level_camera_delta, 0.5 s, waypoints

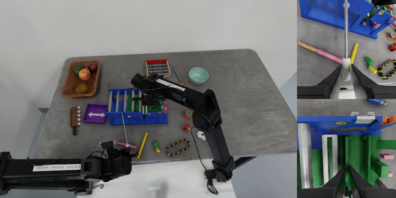R -2 770 498, 0 97 25, 100 -1 3, 5. L -108 763 252, 28 66 70, 91 -42 3, 14. Camera 865, -1 82 57, 100 1 0

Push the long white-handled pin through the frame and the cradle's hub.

R500499501500500499495 L500498510499501500486
